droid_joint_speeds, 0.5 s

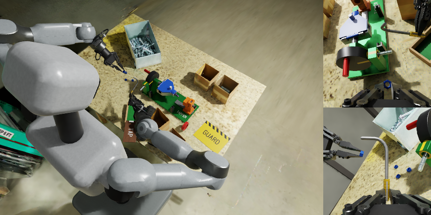R joints 2 49 -73 119 108 18 19, 393 172 131, 45 84 -31, 49 -52 -70, 10. L joints 97 23 -48 -97 -43 -13 49, 464 297 178, 22 -58 -79, -95 7 -31, 14. Camera -47 -406 1143, 41 33 -85, 63 -77 0

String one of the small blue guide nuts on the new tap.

[0.00, 0.00, 0.00, 0.00, 0.00, 0.00, 0.00, 1.00, -0.41, -0.54, 0.07, -0.45, 0.32, 0.13, -0.17, 1.00]
